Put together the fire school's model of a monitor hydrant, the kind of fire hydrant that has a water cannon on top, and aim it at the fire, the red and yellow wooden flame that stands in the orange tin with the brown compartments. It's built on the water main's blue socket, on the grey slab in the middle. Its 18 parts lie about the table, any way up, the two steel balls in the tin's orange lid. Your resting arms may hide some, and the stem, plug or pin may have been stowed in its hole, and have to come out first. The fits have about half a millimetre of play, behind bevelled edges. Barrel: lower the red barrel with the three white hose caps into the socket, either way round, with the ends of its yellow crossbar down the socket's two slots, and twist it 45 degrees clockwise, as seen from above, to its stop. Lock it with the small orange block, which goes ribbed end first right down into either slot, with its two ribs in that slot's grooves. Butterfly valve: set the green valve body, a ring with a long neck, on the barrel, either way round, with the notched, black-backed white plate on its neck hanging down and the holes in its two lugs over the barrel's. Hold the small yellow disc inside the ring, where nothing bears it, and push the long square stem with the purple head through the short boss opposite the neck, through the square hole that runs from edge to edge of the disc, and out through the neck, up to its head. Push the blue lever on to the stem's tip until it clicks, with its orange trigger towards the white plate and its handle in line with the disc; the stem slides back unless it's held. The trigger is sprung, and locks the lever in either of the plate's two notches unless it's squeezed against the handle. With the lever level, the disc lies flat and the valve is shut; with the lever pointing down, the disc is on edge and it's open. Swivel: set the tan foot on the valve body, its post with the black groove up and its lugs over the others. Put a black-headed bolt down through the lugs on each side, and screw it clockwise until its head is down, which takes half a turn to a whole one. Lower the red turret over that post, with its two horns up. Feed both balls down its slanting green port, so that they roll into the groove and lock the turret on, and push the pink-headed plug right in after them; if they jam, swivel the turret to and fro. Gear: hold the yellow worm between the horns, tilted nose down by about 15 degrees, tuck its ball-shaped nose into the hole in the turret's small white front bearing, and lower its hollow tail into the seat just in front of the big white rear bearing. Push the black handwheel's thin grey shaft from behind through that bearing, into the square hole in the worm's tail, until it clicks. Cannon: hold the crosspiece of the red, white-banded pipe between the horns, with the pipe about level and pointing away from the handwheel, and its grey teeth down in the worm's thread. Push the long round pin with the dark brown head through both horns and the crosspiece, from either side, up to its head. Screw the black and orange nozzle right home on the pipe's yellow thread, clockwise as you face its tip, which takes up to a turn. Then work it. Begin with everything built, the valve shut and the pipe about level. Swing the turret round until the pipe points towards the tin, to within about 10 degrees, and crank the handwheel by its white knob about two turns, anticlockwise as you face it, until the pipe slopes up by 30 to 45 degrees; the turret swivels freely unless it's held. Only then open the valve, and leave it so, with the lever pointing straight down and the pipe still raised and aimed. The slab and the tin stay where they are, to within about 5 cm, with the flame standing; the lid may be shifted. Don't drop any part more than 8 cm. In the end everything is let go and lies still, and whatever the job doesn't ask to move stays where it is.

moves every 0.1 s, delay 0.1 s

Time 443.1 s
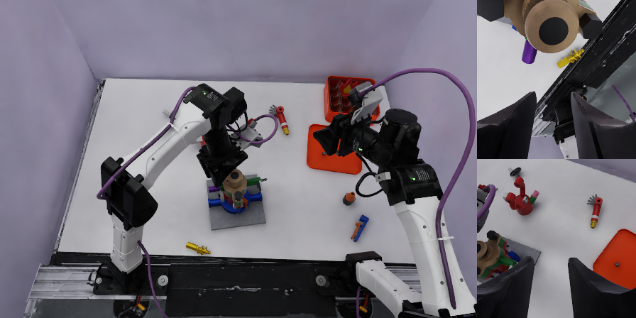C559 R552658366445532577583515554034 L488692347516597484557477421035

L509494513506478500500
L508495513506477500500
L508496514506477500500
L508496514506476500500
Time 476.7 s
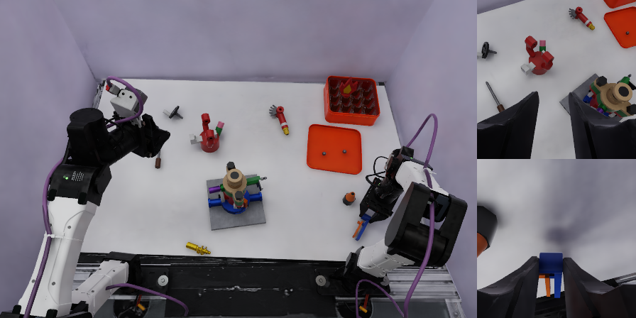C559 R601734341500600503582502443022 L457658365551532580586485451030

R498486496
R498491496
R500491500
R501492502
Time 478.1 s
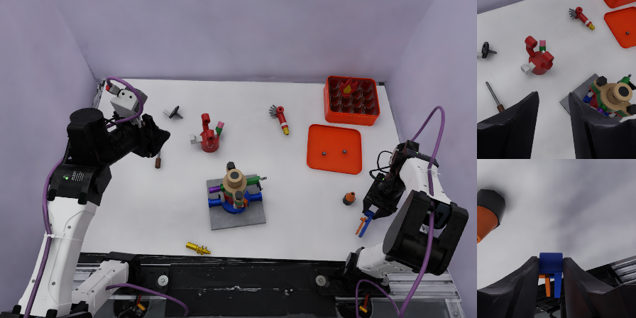C559 R601727341500600503582502443022 L457658365551532580586485451030

R476456499
R474462497498499500490
R475468497497499500490
R482472509499495496490
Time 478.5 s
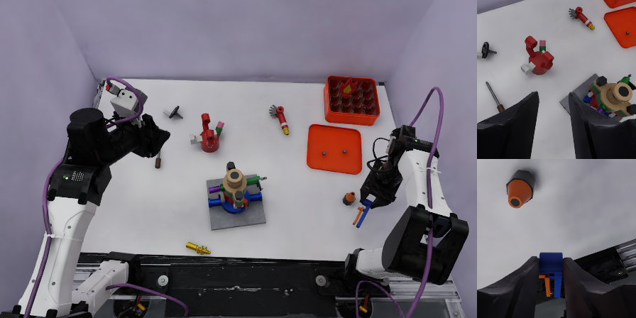C559 R595714344501600508584503446022 L457658365551532580586485451030

R488472522502491493490
R492474534505488490490
R495481539506487489490
R498490532504489490490
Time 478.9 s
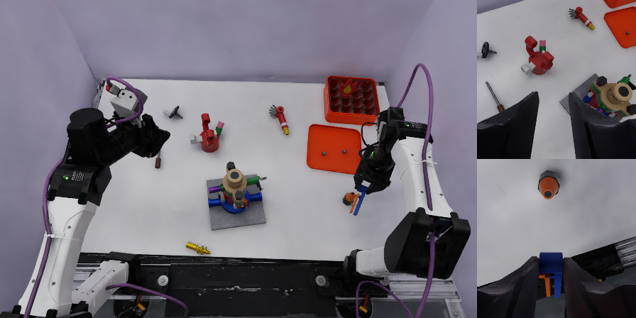C559 R590705350505599512589501454022 L457658365551532580586485451030

R497492533505488490490
R497491538508487489490
R496492539508487490490
R493492543510486490490
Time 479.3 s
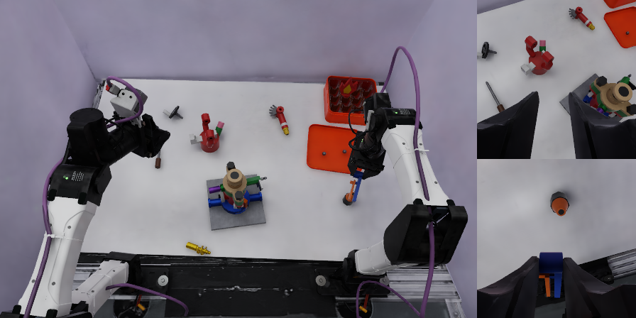C559 R586700360512597520594495467022 L457658365551532580586485451030

R491493545511486490490
R491493543511487490490
R487492545512487490490
R484492547513487490490
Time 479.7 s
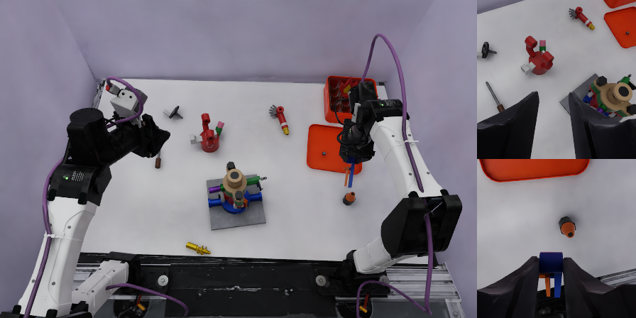C559 R582697369515594529597491477022 L457658365551532580586485451030

R484492546513487491490
R479492546515487491490
R477491546515487492490
R476490544516487492490
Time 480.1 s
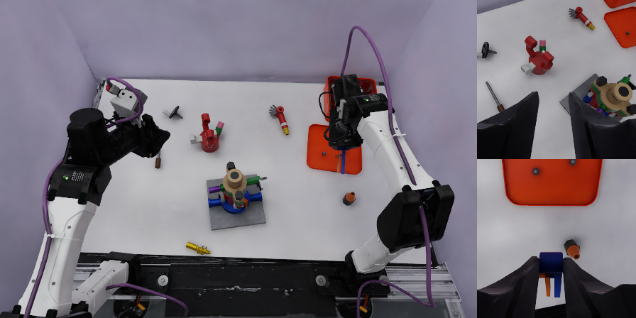C559 R575695380517589542599486490022 L457658365551532580586485451030

R471490545517487493490
R469490543517488493490
R467489542517488494490
R463489540518488495490
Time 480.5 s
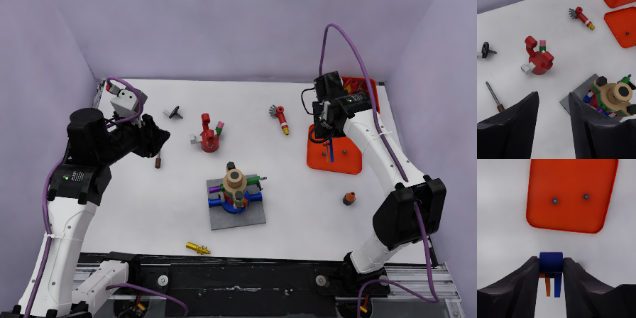C559 R567693387515584553598482500022 L457658365551532580586485451030

R461488538518489496490
R459487537519489496490
R456489533519489497490
R455489530519490498490
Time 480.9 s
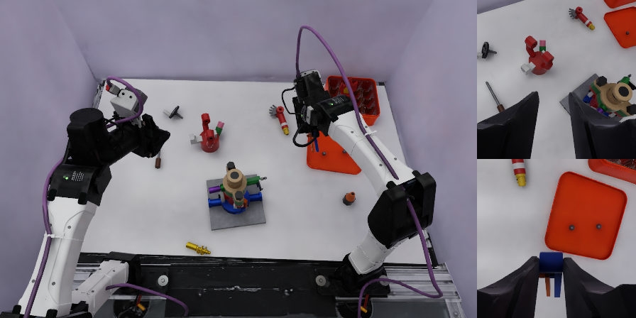C559 R553690395509575566597478512022 L457658365551532580586485451030

R454489527519490498490
R469494521514494498490
R469499517513494499490
R467502514513494499490
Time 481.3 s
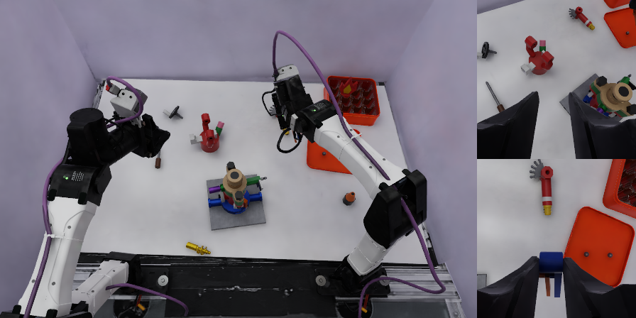C559 R539686399500564577595477519022 L457658365551532580586485451030

R458501512515492499490
R466500511512494500490
R465499509513494501490
R466500507513495501490
